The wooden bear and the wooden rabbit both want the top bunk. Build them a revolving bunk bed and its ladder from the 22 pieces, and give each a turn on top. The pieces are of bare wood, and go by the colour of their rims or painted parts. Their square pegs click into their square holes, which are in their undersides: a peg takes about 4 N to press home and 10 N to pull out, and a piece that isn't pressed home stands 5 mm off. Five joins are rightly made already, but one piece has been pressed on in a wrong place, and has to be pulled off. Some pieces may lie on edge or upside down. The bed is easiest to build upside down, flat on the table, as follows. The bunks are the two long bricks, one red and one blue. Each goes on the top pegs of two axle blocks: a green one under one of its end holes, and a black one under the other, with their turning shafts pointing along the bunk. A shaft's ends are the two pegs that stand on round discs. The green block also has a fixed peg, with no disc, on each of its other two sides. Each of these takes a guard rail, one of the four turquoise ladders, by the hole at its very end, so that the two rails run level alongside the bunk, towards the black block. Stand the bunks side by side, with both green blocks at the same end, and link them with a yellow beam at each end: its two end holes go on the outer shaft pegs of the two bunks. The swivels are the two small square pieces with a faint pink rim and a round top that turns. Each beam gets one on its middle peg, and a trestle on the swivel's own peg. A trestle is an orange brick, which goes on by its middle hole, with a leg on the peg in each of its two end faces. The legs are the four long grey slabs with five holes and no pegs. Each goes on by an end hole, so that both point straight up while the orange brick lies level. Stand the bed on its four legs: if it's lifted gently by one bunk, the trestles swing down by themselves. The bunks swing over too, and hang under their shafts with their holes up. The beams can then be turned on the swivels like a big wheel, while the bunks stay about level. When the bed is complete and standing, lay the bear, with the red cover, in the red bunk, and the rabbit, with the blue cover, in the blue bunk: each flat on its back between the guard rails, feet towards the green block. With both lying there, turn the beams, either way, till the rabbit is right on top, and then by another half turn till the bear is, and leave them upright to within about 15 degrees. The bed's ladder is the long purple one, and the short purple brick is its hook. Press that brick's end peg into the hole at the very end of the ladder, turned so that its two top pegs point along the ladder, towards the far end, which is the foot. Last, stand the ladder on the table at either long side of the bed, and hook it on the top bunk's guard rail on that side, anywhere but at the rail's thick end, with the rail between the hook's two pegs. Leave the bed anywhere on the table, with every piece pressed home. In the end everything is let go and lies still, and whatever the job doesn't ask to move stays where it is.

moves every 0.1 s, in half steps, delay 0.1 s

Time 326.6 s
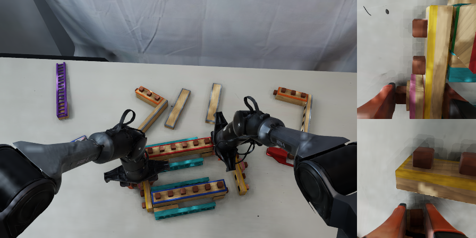C556 R529687348478595521516524404013 L476688321502600499598498519042

R500510504470502495490
R500512504470502495490
R500512504470502495490
R500514502470502495490
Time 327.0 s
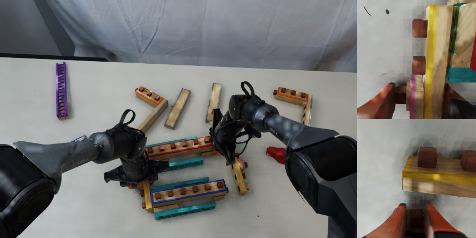C556 R529686349481598503518506402013 L476688321502600499598498519042

R500516500468504493490
R502518498468504493490
R504518496476506495490
R504520496484508495490 L500504498
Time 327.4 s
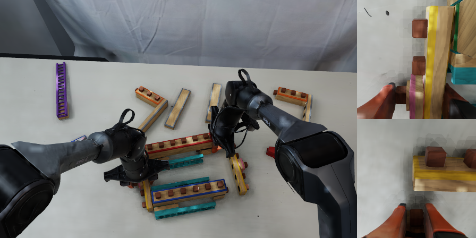C556 R529686349483598490520493402013 L476687321502600500598498519042

R504522496490508496517 L500504498
R504522496494508496517 L500504498
R504520498494506496513 L500504498
R502508502
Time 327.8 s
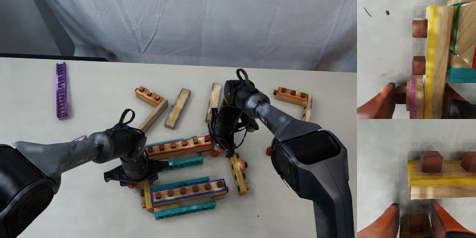C556 R529688348484598485518488402028 L476688321502600499598498519042

R500502504
R500502504
R498502504
R500494504
